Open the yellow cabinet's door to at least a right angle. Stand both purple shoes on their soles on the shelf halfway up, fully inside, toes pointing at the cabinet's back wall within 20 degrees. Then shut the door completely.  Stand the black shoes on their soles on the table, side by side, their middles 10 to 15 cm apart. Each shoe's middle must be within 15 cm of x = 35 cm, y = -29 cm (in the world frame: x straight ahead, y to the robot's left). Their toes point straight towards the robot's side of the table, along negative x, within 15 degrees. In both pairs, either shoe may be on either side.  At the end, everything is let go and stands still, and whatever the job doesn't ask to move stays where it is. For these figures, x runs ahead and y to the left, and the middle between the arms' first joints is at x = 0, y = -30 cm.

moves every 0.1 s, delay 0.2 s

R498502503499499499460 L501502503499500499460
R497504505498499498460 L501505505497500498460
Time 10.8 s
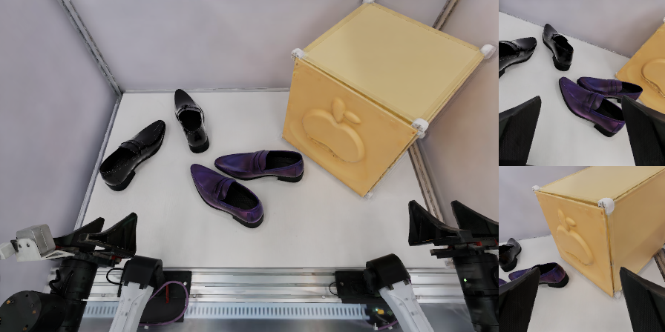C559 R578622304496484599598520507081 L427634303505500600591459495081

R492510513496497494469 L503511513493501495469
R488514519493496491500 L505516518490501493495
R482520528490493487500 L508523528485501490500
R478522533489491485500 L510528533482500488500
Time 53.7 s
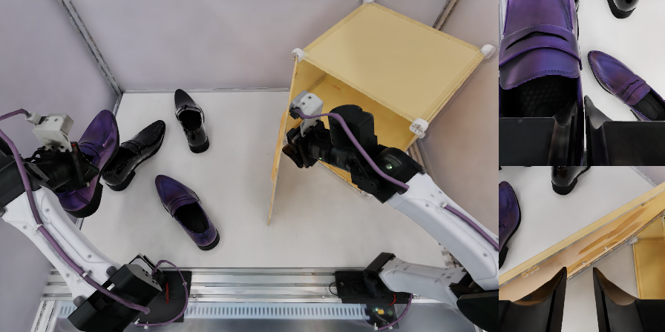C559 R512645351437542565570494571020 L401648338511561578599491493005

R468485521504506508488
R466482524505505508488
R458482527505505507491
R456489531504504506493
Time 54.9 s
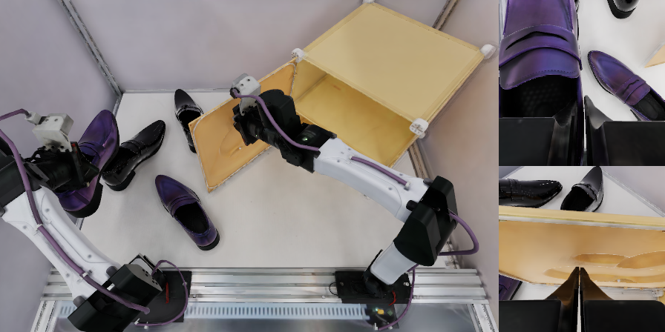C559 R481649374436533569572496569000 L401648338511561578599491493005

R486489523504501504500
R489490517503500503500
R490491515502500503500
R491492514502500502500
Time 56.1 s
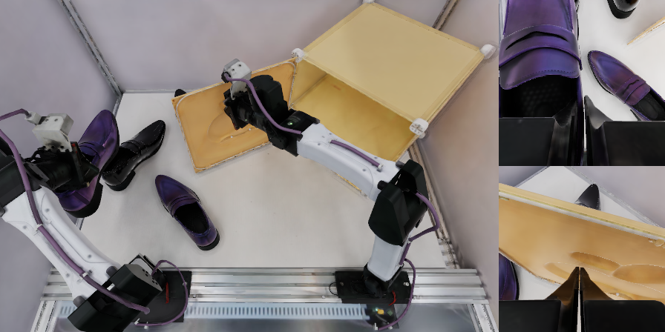C559 R476648384434529569572497569000 L401648338511561578599491493005

R496500505
R496500505
R497499504
R497498504
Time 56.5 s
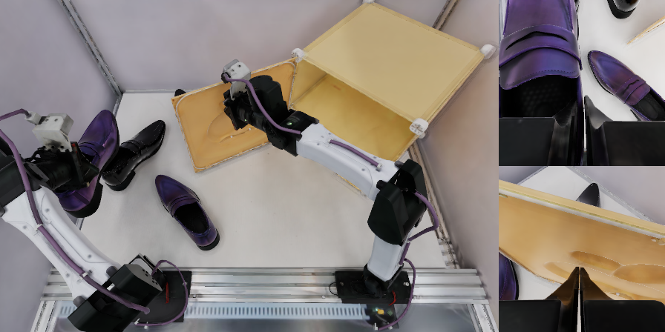C559 R476649385434530569572497569000 L401648338511561578599491493005

R497498504
R497498504
R497498504
R497498504
R497499504
R498501502
R499503500
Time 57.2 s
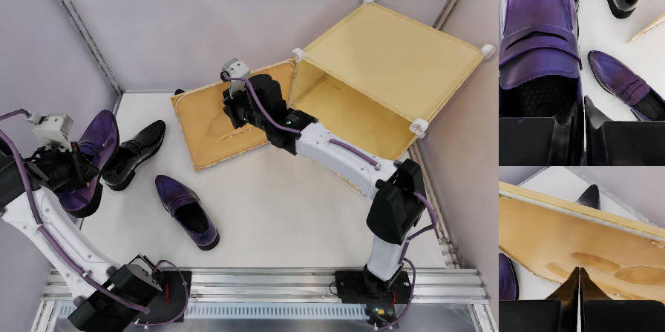C559 R475648386434529570572497569000 L401648338511561578599491493005

R500502500
R500502500
hold
R505499494 L504495499
R511497488 L508490499501500500495
R519495481 L517479497504501500495
R528493473499501500500 L526468495506502501495
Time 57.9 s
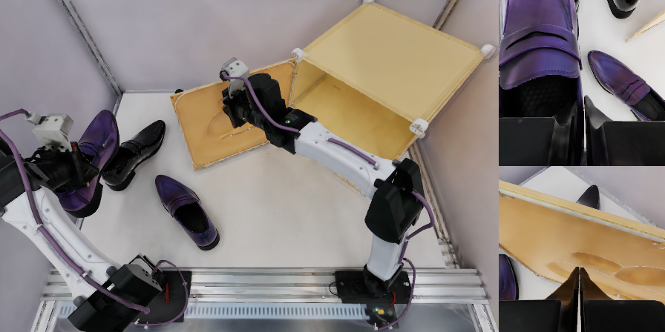C559 R475649385434530569572497569000 L401647338511561579599490494005

R526488476 L525470494505502501495
R532484476500503501500 L526466494505502501496
R537486477499505500500 L525467496505502500495
R542495476497506498500 L524467498504502500495
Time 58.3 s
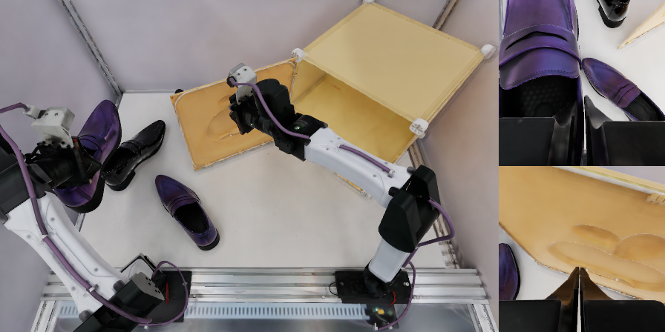C559 R482646379435530570572497569000 L408637337512555583599494490005

R546493478496508498500 L525465497505502501495
R548488481497509499500 L526464496505501501495
R549488483497510499500 L526464496505501502495
R550489483496511499500 L527466498504502501495
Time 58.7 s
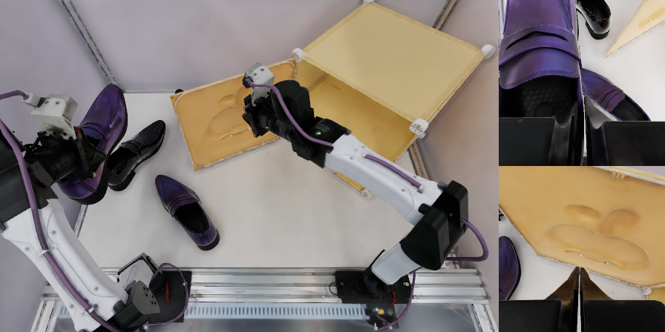C559 R492641374438531572575497566000 L415628337515550585599495485005

R550489483496512499500 L526469500503502501495
R549491484495511499500 L524472502503502501495
R547490484496511500500 L523476506503501501495
R546488484496511500500 L521478509504501501495
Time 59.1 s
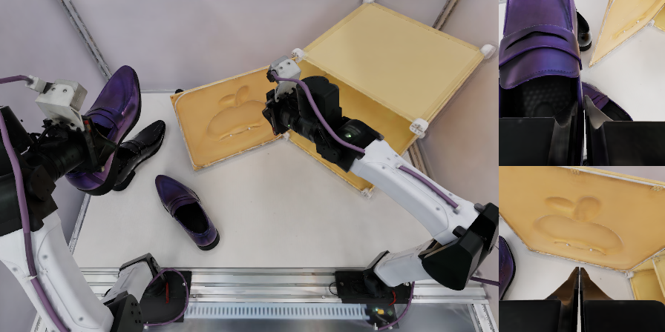C559 R507633370445530578581497559000 L429615335525544586596497474005

R544485484497511501500 L521478512504500501495
R535488486497509501500 L511481514505497501495
R537485486498509501500 L515483515506497501495
R539481485498510501500 L520486514507497500496
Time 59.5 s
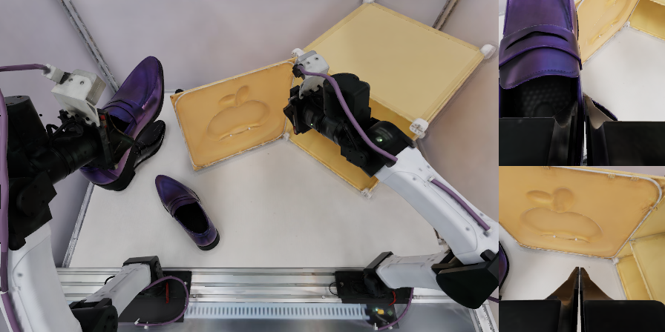C559 R517629366450531581585498553000 L439611335534544583593496464005

R544478484498511501500 L529484513508500500496
R547474482499512501500 L533487514509501498495
R547475480499512501500 L532492517509498498495
R547479480498511501500 L532498520508497498495
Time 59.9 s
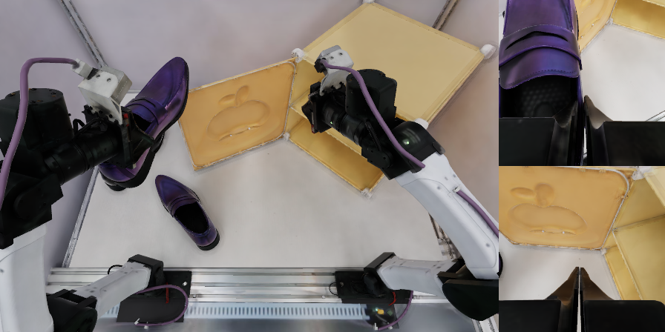C559 R529621363458531585589498545000 L452611333544544578588496453005

R546482480497511501500 L535503519508497498496
R544484480497511501500 L535503518508497497496
R540484478497510500500 L536503518509496496495
R527491482497507501500 L524496518509494495495
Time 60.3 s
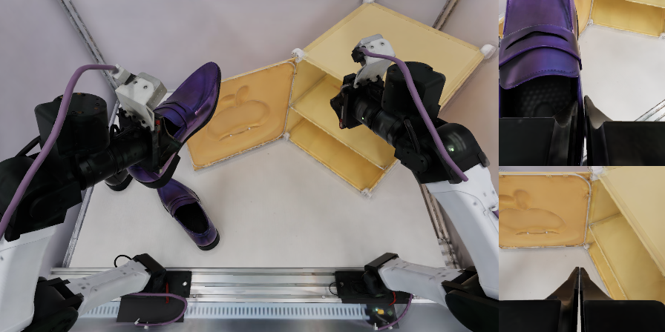C559 R543613359468530590594498534000 L465616333551545573583497445005

R526491482497506500500 L524499519509494495495
R527491482496506500500 L526502520508494495495
R532487481497508500500 L534509519507496496495
R526488483498506501500 L530507516506497496495
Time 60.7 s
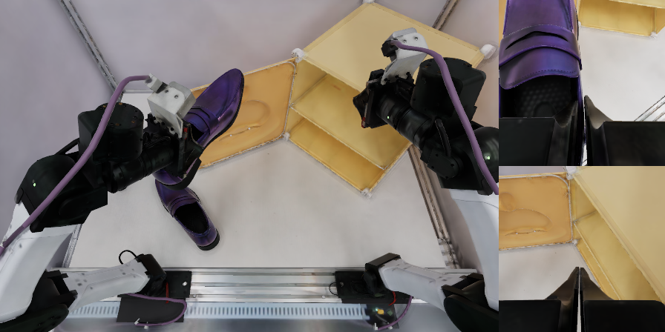C559 R552608355476531592596498526000 L473620333554543572581496442005

R524494486496506499500 L531508519506496496496
R525497487494506498500 L531511521507496496495
R529494487494508498500 L536515520507497496495
R521497491495506498500 L528510518506496496495
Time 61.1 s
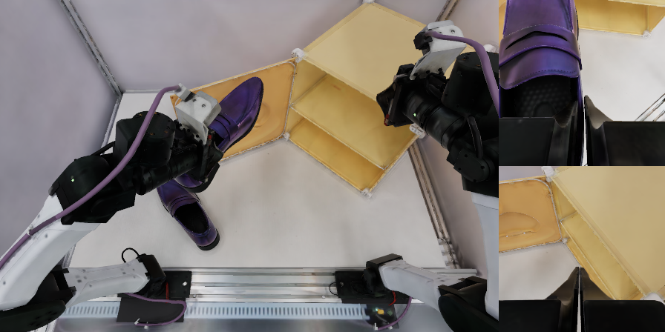C559 R560604352482531593598499519000 L481626334557543570579495438005

R517501490494504498500 L529510519506497496495
R515502489495503498500 L530510520506497495496
R518498488496505498500 L535515520506498495495
R514498490497504499500 L530513517505499496495
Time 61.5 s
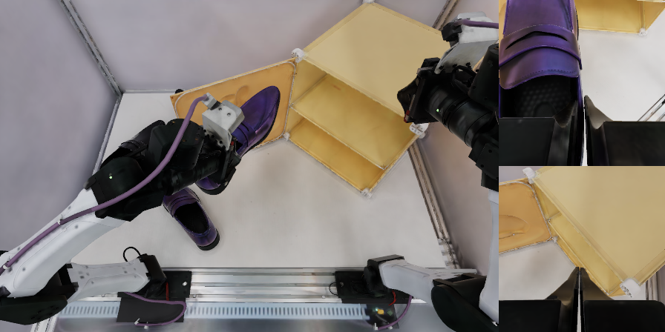C559 R568600350490533594599498511000 L491634336560544567576495436005

R509499491497502499500 L531514520505499496495
R507502494496501499500 L531513523505499495495
R507503495496501499500 L535514526506499494495
R504503496497501499500 L538513532506499494495
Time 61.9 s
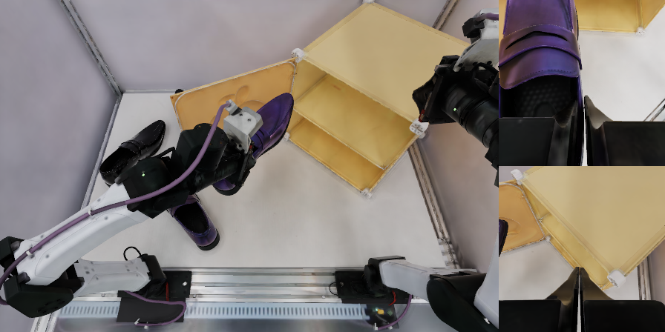C559 R571597348494533594600498507000 L498641339561545565574494433005

R502504496 L538509537507498494496
R500505497 L536502539509498493496
R500504498 L535492542511497492496
R499503498 L534482544513496491496
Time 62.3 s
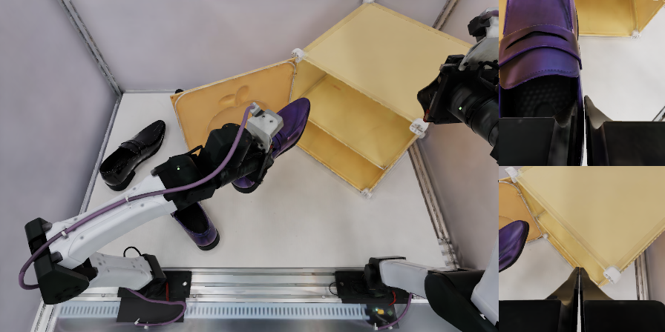C559 R572597347495535594600498506000 L510650344564546561572493431005

R500503498 L535474546514496489496
R500503499 L527467538514496489495
R500503499 L527462539515496488495
R499503499 L528462541515496489495
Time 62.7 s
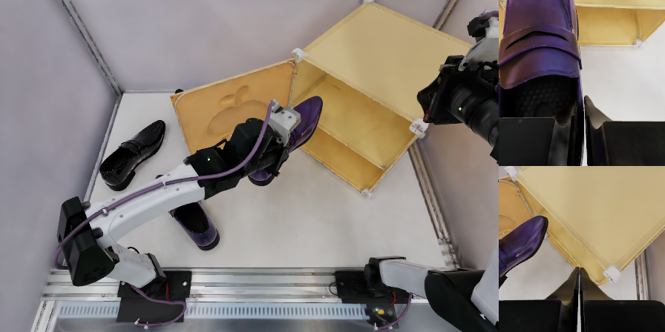C559 R572598347495535594600498506000 L520655353565544561571493430005

R500503499 L534464546515495489495
R500503499 L527468539513495490495
R500503499 L525472538512495491495
R499503499 L525470539512495491495
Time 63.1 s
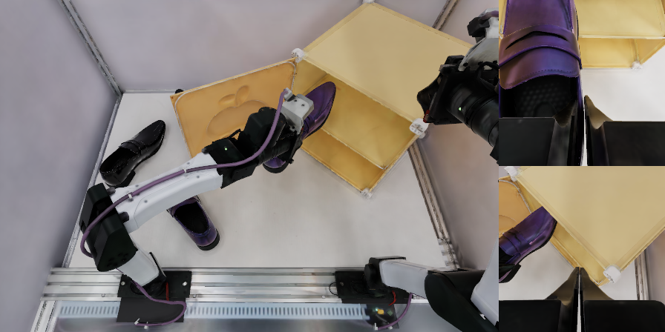C559 R572598347495535594600498506000 L530654362567538563571493430005

R499503499 L530467545513495490495
R500503499 L533468548514495490495
R500502499 L533471546513495491495
R500503499 L527472541512495491495
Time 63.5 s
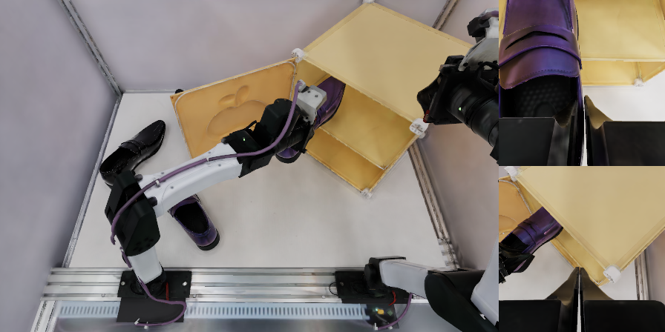C559 R572598347495535594600498506000 L539654372568534565571493430005

R499503499 L525475538511496492495
R499503499 L522478537510496493495
R499502499 L519481534511495493496
R500502499 L515487530510495493495
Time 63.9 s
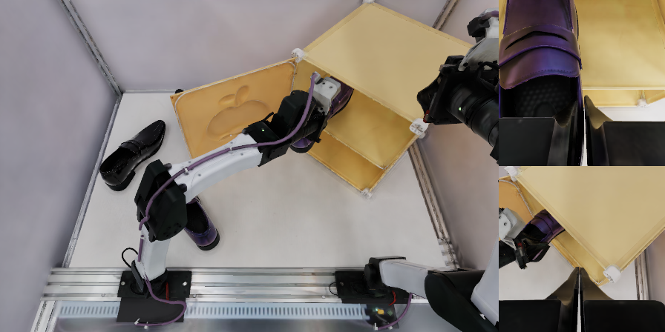C559 R572598347495535594600498506000 L548656379569532565570493429005

R500503499 L506497522509495495495
R500502499 L502497518508495495495
R499503499 L499493515509495495495
R499503499 L498490515509495494495
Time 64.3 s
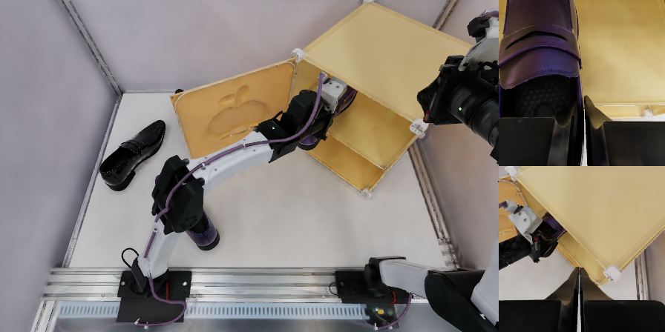C559 R572598347495535594600498506000 L552662383569532565570493429005

R499503499 L499493513508496495495
R500503499 L499494512506496496495
R500503499 L499496511506497497495
R500503499 L500499510505497498495
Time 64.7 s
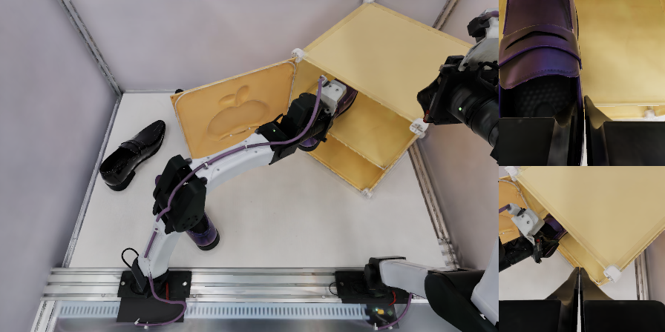C559 R572598347495535594600498506000 L552663383569531565570493429005

R499502499 L500500510504497498495
R499503499 L499501510504497499496
R499503499 L499503509504498499495
R500503499 L500504509503498499495
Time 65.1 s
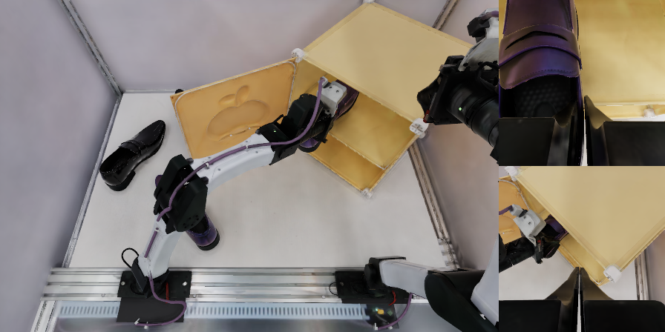C559 R572598347495535594600498506000 L553664383570532564569493428005

R500503499 L499504509503498499495
R500503499 L499504509503497499495
R499503499 L499504509503497499495
R499503499 L499504509503497499495
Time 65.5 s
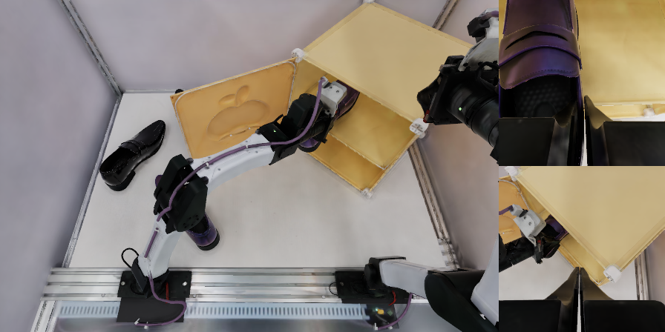C559 R572598347495535594600498506000 L553664383571532563568493427005

R499503499 L499504509503497499495
R500503499 L499504509503497499495
R500502499 L499504509503497499495
R500503499 L499504509503497499495
R499503499 L498504509503497499495
R499503499 L499504509503497499495
R499503499 L499503508502497499495
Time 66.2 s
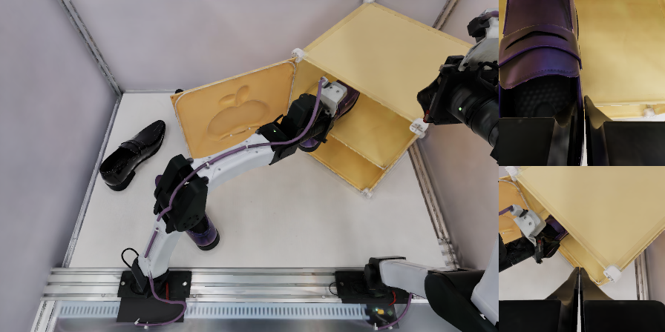C559 R572598347495535594600498506000 L553664383571531563568493427005

R500503499 L499503508502497499495
R500503499 L499503507502497499495
R500503499 L499503507502497499495
R499503499 L499503507502497499495
R499502499 L499503507502497499495
R499503499 L499503507502497499495
R500503499 L499503507502497499495
R500503499 L499503507502497499495
R500503499 L499503507502497499495
R499502499 L499503507502497499539
R499503499 L499503507502497499540
R499503499 L498506506501497500533
